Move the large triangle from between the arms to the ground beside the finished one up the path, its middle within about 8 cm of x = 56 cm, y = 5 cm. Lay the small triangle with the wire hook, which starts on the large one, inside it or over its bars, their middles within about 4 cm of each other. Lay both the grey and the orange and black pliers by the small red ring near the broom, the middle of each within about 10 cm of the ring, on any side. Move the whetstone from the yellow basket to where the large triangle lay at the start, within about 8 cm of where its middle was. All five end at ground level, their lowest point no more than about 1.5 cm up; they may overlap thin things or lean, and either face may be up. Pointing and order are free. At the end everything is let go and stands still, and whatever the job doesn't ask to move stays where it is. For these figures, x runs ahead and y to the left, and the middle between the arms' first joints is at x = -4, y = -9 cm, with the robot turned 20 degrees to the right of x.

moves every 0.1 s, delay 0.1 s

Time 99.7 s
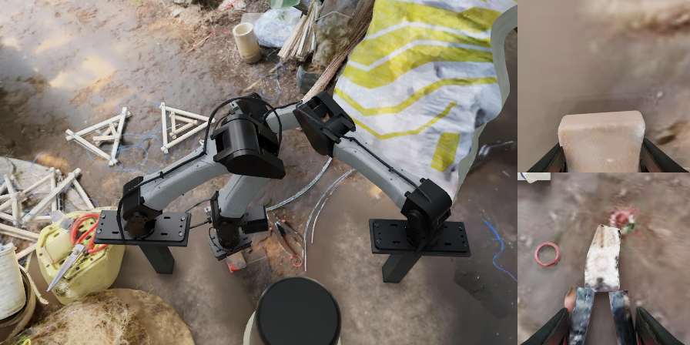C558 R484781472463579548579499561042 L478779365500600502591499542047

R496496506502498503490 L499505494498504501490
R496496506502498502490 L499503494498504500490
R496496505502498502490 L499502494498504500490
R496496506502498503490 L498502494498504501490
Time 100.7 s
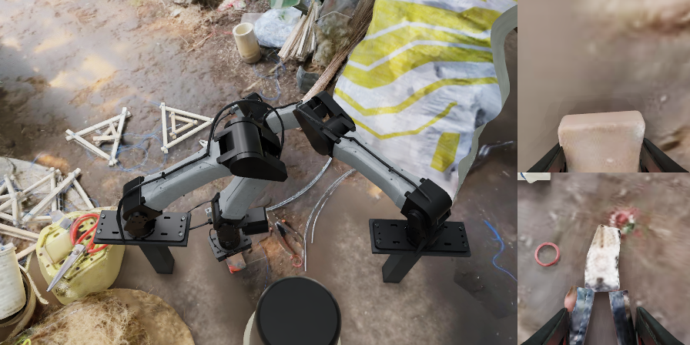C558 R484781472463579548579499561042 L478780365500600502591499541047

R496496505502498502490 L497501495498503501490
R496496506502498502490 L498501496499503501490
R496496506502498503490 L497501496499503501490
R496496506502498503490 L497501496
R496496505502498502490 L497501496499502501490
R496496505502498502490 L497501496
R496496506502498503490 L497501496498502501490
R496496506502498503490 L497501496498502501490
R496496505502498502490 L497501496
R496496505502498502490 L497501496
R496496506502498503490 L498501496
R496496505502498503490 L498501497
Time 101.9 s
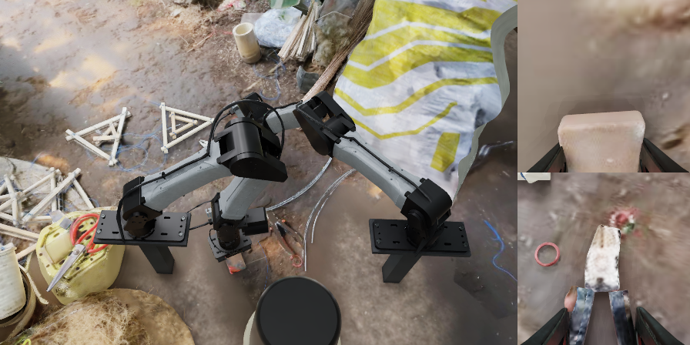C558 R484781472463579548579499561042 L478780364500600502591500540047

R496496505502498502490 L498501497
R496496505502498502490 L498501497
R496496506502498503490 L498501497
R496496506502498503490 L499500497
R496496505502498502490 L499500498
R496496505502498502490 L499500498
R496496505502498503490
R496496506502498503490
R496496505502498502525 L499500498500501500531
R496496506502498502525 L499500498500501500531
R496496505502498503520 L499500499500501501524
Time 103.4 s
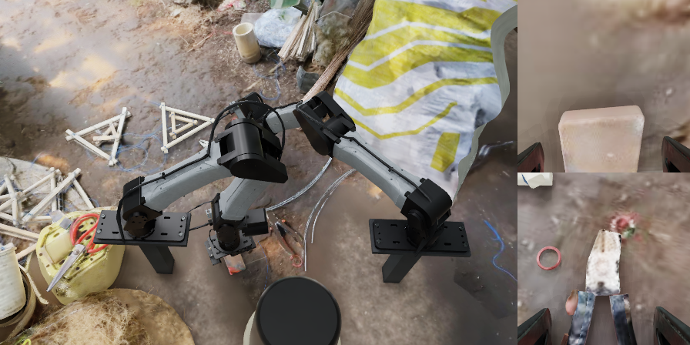C558 R483781472463579549579499561066 L478780363500600501592500539076

R497454504 L504464500
R501437500 L511451501500501497500
R497418504504499505500 L517449502501501494500
R492427510506499506500 L510467501501501496500
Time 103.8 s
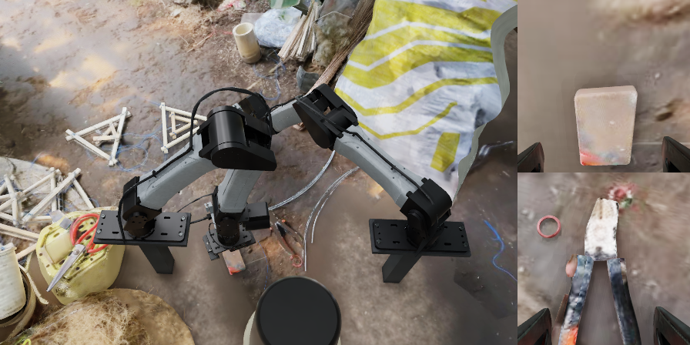C558 R487777468466582545579499561066 L478770363497600500592503539076

R495439506506499506500 L505471500
R503454496503499504500 L502470500
R505469493 L505471501
R498472501503499503500 L509479501501500496500
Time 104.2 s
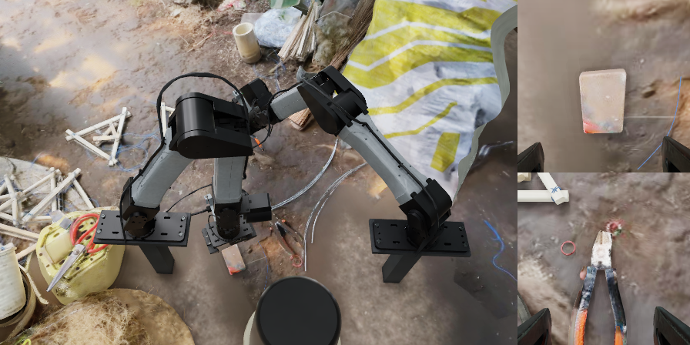C558 R488763467464581547579499561066 L479760363496600500592503539076

R493472508504499505500 L504486501
R492474508504499505500 L502487500
R492474508504499504500 L504487501
R492474508504499504500 L504487501
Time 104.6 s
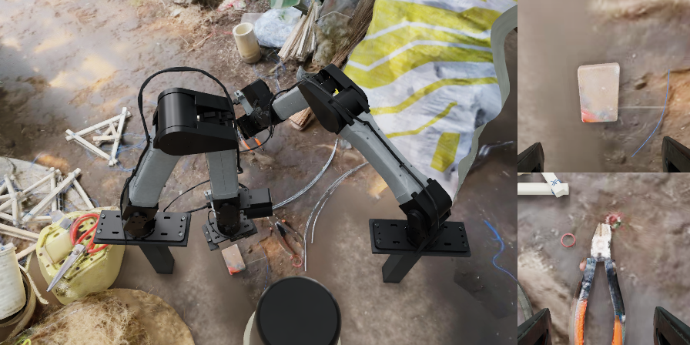C558 R489763466464581547579499561066 L479756363497600500592503539076

R492474508504499504500 L504490501
R492474508504499504500 L504493501
R492474508504499504500 L503495501
R492474508504499504500 L503495501
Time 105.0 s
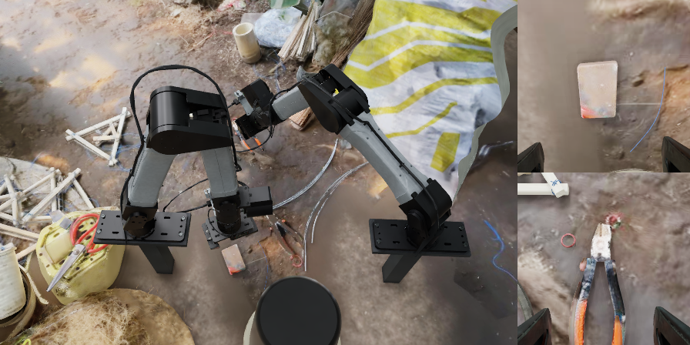C558 R489763466464581547579499561066 L480754363497600500592502538076

R492476508503499504500 L503495501
R495484505502499503500 L503495501
R498494502 L503495501
L503495501
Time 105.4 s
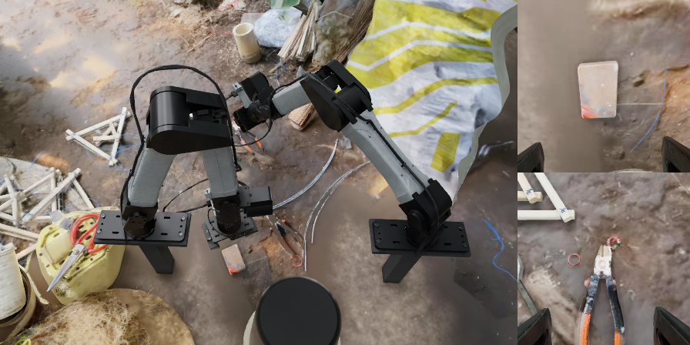C558 R487756468461578550579500561066 L480754363497600500592502538076

R501503499 L502497500
R502503499
R502503499 L498500500
R502503499
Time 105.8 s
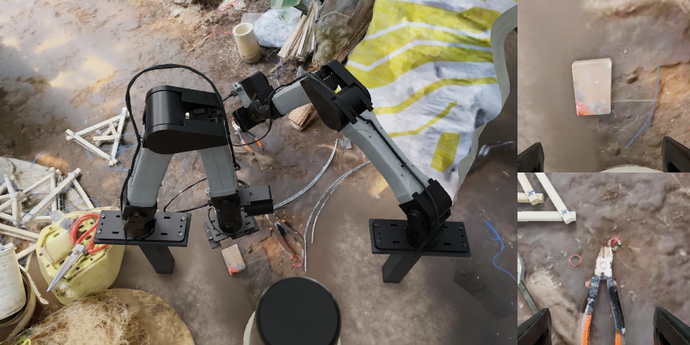C558 R486756468461578550579500562066 L481753363499600501592501538076

R502502500
R501502500
R501502500
R501502500
R501502500
R501502500
R501502500
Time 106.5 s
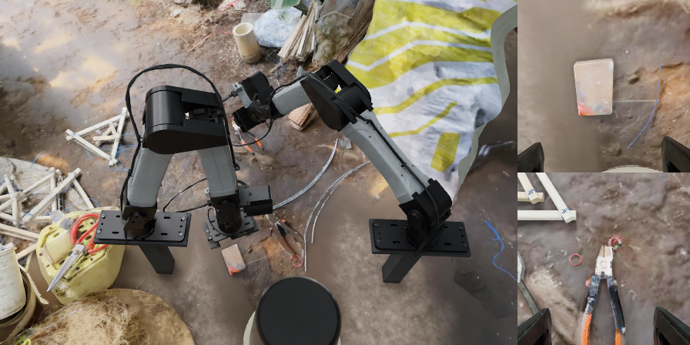C558 R487756468461578549579500562066 L480753363499600500592501538076

R501502500
R501502500
R501502500
R500502499
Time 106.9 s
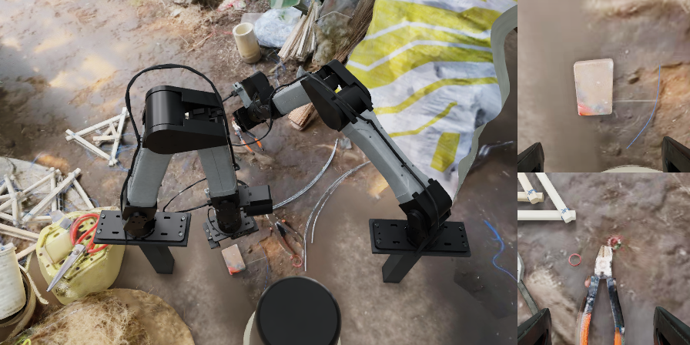C558 R487756468461578549579500562066 L480753363499600500592501538076

R500502499
hold
R500502499
R500502499
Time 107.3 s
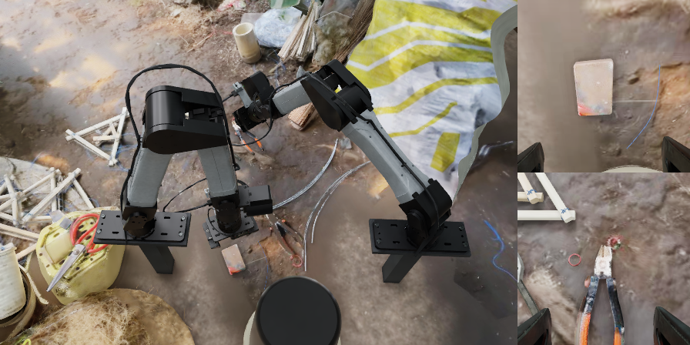C558 R487756468461578549579500562066 L480753363499600501592501538076

hold
hold
hold
hold
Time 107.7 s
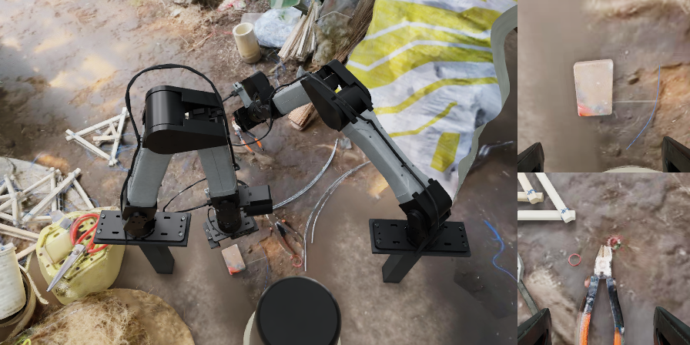C558 R487756468461578549579500562066 L480753363499600501592501538076

done
